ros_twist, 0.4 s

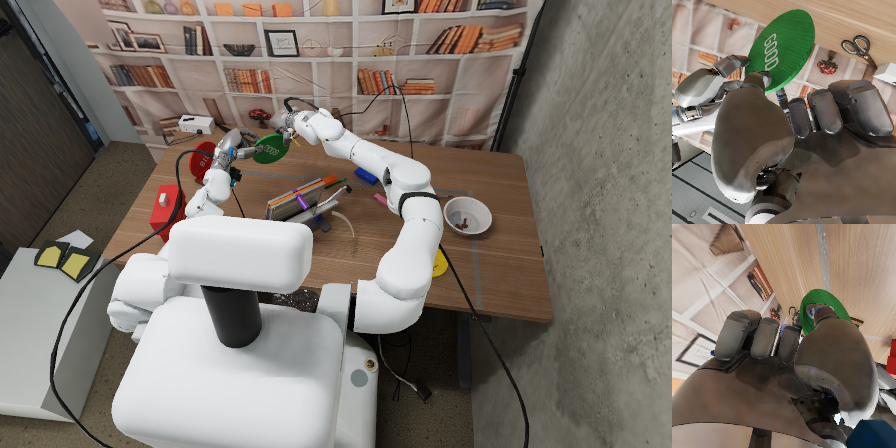R 709 136 237, 30 -4 -95, -85 -48 -24, 5, tips -57 -159 226, -55 -170 226, -31 -148 132, -10 -150 128, 9 -157 121. L 664 199 258, 56 -57 -61, 78 62 14, 7, tips -53 161 213, -54 178 215, -28 156 122, -8 158 118, 12 163 109. Camera -287 -155 1106, 61 7 -79, 11 -99 0

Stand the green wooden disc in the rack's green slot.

right_twist: {linear: {x: 0.000, y: 0.002, z: 0.000}, angular: {x: 0.00, y: 0.00, z: 0.00}}
right_gripper: {position: 0.036}
right_thumb: {thumb_x: -0.005, thumb_y: 0.009, thumb_z: 0.004}
right_index: {index_x: -0.004, index_y: -0.010, index_z: 0.004}
right_middle: {middle_x: 0.000, middle_y: 0.000, middle_z: 0.000}
right_ring: {ring_x: 0.000, ring_y: 0.000, ring_z: 0.000}
right_little: {little_x: 0.000, little_y: 0.000, little_z: 0.000}
left_twist: {linear: {x: 0.000, y: 0.000, z: 0.001}, angular: {x: 0.00, y: 0.00, z: 0.01}}
left_gripper: {position: 0.000}
left_thumb: {thumb_x: 0.002, thumb_y: 0.004, thumb_z: -0.002}
left_index: {index_x: 0.001, index_y: -0.004, index_z: -0.002}
left_middle: {middle_x: 0.000, middle_y: 0.000, middle_z: 0.000}
left_ring: {ring_x: 0.000, ring_y: 0.000, ring_z: 0.000}
left_little: {little_x: 0.000, little_y: 0.000, little_z: 0.000}
